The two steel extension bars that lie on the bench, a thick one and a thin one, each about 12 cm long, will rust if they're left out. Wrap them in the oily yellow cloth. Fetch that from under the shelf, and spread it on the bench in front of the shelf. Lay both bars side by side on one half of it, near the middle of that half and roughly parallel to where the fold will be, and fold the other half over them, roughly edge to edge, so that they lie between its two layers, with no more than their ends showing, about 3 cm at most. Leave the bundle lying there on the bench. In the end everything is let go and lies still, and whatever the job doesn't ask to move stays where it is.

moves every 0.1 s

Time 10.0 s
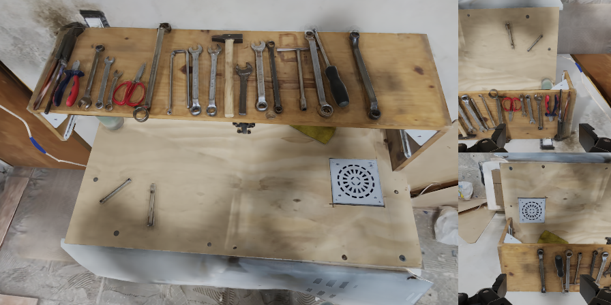C563 R584582298504588548400500508088 L403581318504587549401499511087

R496514504502502500460 L503513500498499500460
R492528507504503499460 L507526500497499500460
R485551513507506498460 L512546500494498500460
R480571518509508497490 L517562500492497500490
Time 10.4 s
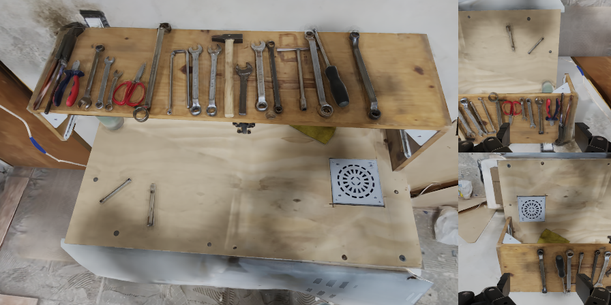C563 R582588300506586550401501511072 L404587318504588547400499510071

R476586521511510497462 L520576500491497500466
R473595523512511497478 L523585500490496500483
R471600524513512497494 L524590500489496500500
R469602524513512496495 L524593500489496500500
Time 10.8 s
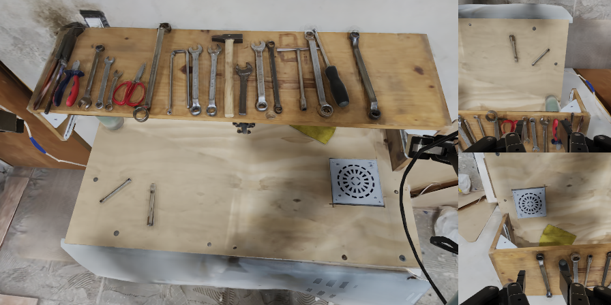C563 R577610306513581557402502520044 L409606318503592540400500507046

R469603524513513496500 L525595500488496500500
R468603524513513496500 L525596499488496500500
R468603523514513497500 L525596499488496500500
R467603522514512497500 L525596499488496500500
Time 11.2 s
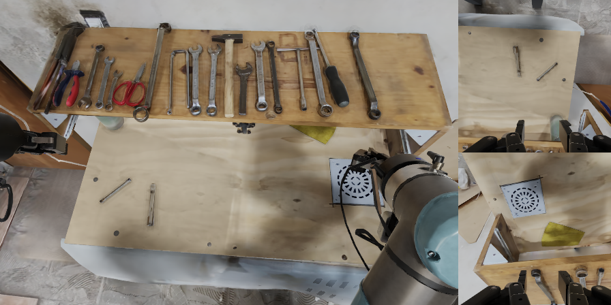C563 R570635313522574563405503530042 L415629318502595531400501503045

R468603524514512497500 L525596499488496500500
R468605527513512497500 L525596499488496500500
R470606534513511497500 L525595498488496500500
R472609542512511497500 L525595498488496500500
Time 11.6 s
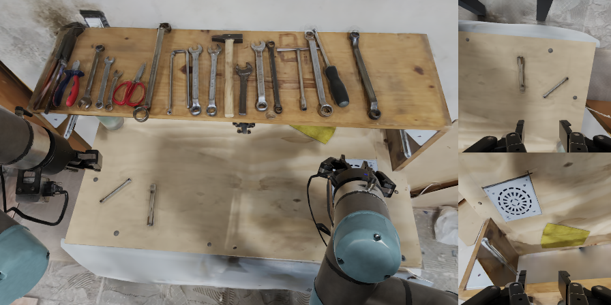C563 R565656319530567568408502538042 L421652318501598521400501500045

R475608552511510497500 L525595498488496500500
R478606560510509498500 L525595498488496500500
R484599568507506498500 L525594498488496500500
R489590574505504499500 L524592498489496500500
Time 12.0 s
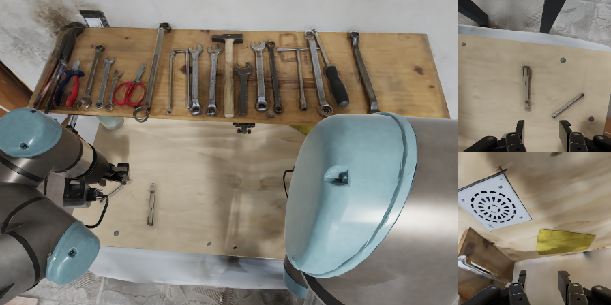C563 R560680334536561570411501545042 L427674318500599511400501496045

R494581580503503499500 L522586498490496500500
R498574585 L520579498490497500500
R500566583 L517566498492497500500
R501560579 L514555499493498500500
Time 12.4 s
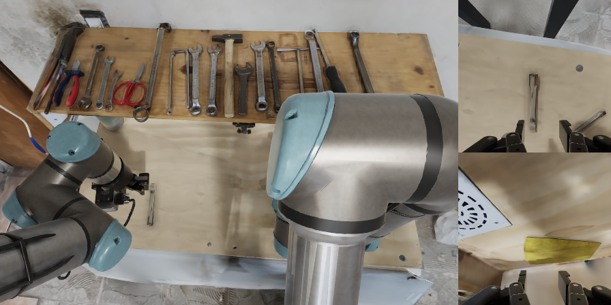C563 R559698353538560571412500547042 L432693318500600503400500493045

R501549566 L511537500495498500500
R501539554 L507523500497499500500
R501527537 L504513500
R501517523 L503506500
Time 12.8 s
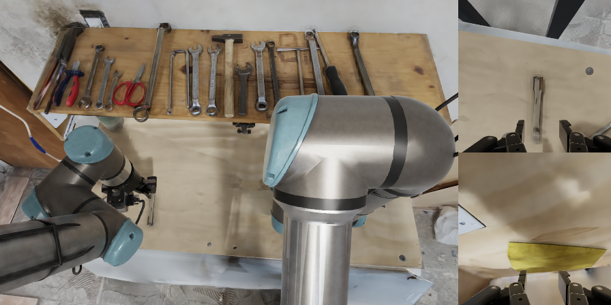C563 R560708367538560571412500547042 L434700318500600500400500492045

R500510513 L502503500
R500505506 L501502500
R500503503
hold
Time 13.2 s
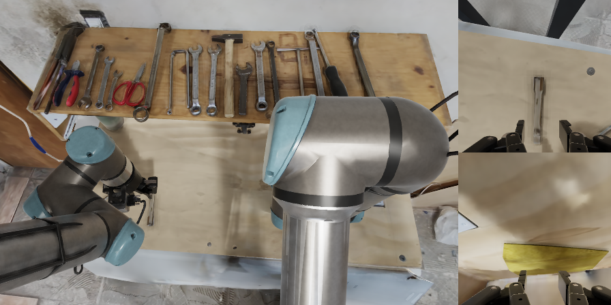C563 R560710369538560571412500547042 L434701318500600500400500492045

hold
hold
hold
hold
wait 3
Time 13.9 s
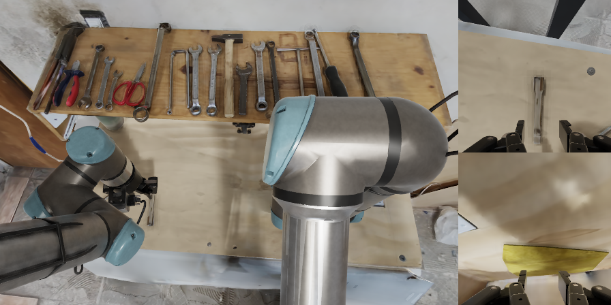C563 R560710369538560570412501547042 L434701318500600500400500492045

hold
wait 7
R503506509 L501514500
R506512517501499500500 L501529500
R509519526 L501545500
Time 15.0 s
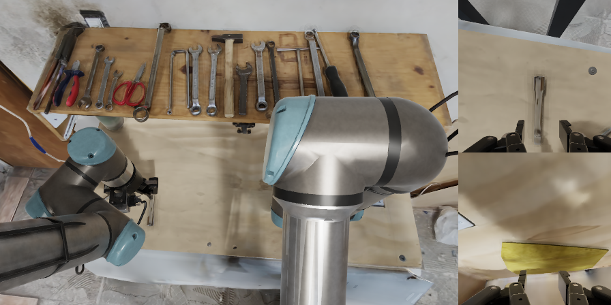C563 R560710371538559571412500547042 L434703318500600500400500492045

R513525532500498500500 L501557500500501500500
R512526530 L501554500
R511525527 L500549499
R508523520 L500540499
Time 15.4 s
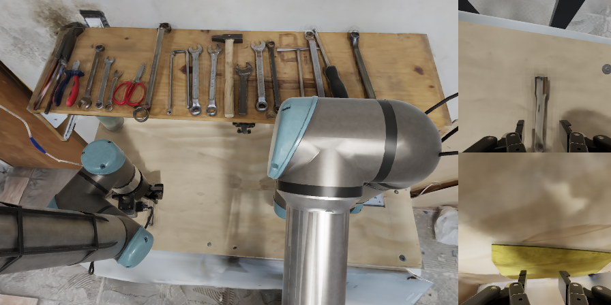C563 R563715379537559572411500546042 L434716318500600500400500493045

R506521513 L500534499
R504520508 L500524499
R503519505 L501516500
R502515502 L501510500
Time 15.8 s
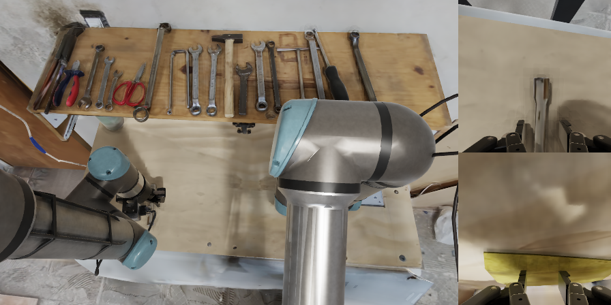C563 R564720381537559572411500546042 L434722318500600500400500493045

R502511501 L501505500
R501507500 L501503500
R501505500
R501504499 L500501500500501500460
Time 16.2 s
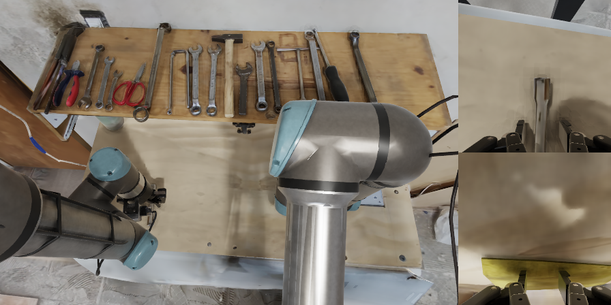C563 R564721382537559572411500546042 L435723318500600500400500493045

R501503499 L500501500500500500460
R501502499 L500500500500500500460
hold
L500500500500500500463
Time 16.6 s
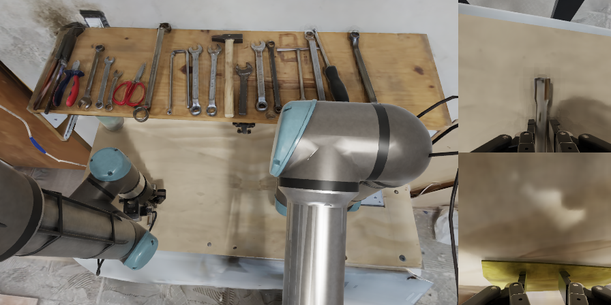C563 R564722382537559572411500546042 L435723318500600500400500493018

L500500500500500500478
L500500500500500500485
L500500500500500500485
L500500500500500500485
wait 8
R491499489
R484499477
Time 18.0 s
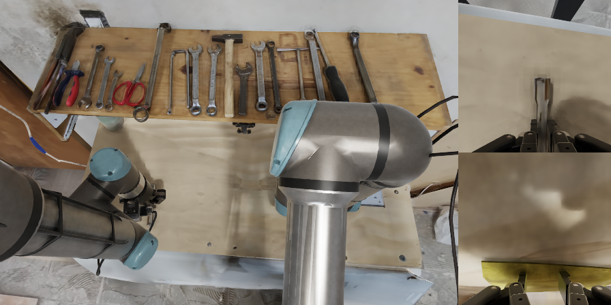C563 R564722381537559572411500546042 L435723318500600500400500493014

R474499461
R466500449
R461500441496498502500
R459501436492497504500
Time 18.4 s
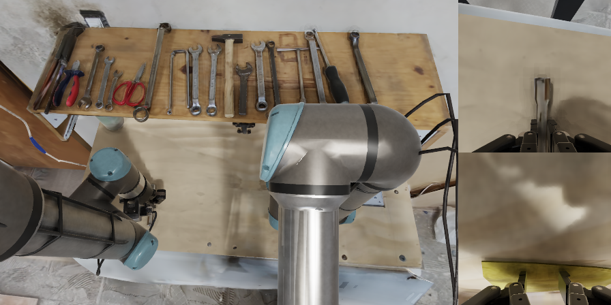C563 R557722370537560571411500546042 L435723318500600500400500493014

R459501433488494506500
R459501431485492507500
R460502430483489508500
R460502429482487508500
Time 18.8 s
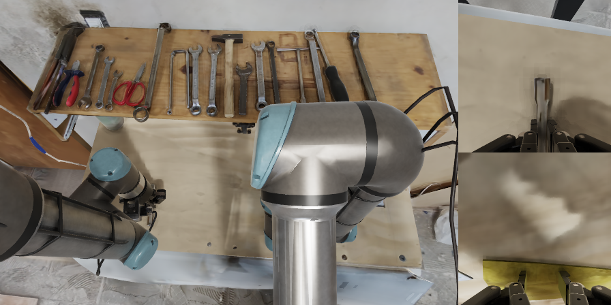C563 R548722354529569566408500540042 L435723318500600500400500493014

R461502428481486507500
R462502427480484507500
R463502426480484506500
R464502425480483506500
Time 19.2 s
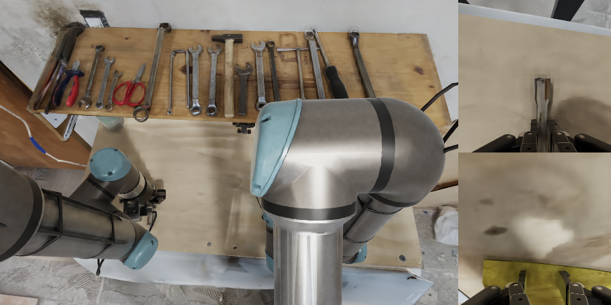C563 R539723337517580557404500529042 L435723318500600500400500493014

R466502425480483505500 L500489500
R467502424479484505500 L500478500
R469502424479485504500 L501464500
R470502423479486503500 L503453500
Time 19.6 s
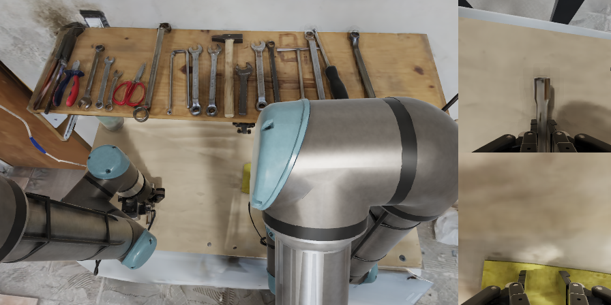C563 R531723319507590544401500516042 L435719318500600500400500493014

R472502423479489503500 L510451498
R474503423479491503500 L516452497500501500490
R478502432481494502500 L528461495
R482502440484496502500 L538469494500502500490
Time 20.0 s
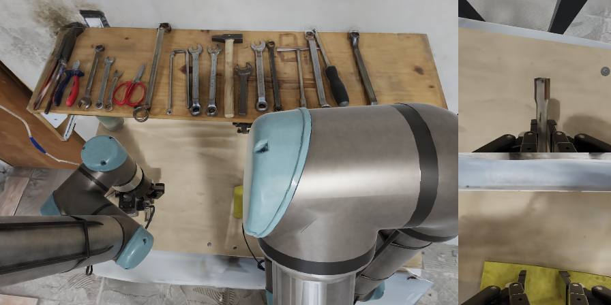C563 R525723303502595530400500508043 L438708317500600500400500494014

R500500500500500500500 L500500500500500500490
R500500500500500500500 L500500500
R502500508 L492504501
R502500508 L493503500
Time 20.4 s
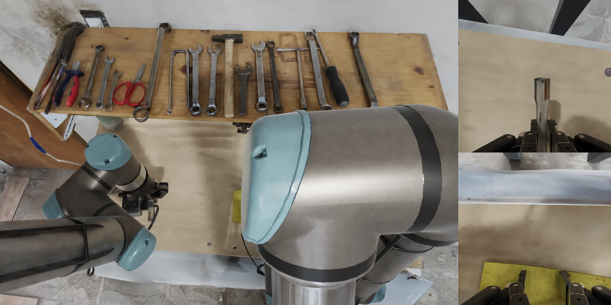C563 R525723300502596528400500508043 L440707317500600500400500494014

R502500505 L497501500
R501500504 L498500500
R501500503
R501500503
R501500502
R501500502
R500499502
R500499502
R500499502
